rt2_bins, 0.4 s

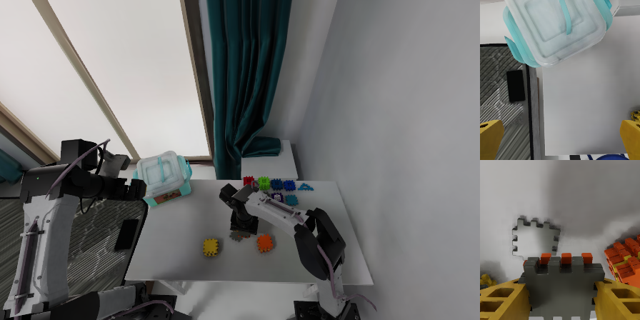R 258 -28 74, -1 -1 -100, -17 -99 1, 44. L 274 352 320, 49 0 -87, -2 -100 -2, 94. Camera -56 -26 840, 67 3 -75, 4 -100 -1

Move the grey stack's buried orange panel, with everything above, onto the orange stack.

0 113 92 130 125 130 161 145 128 128 128 128 128 128 0
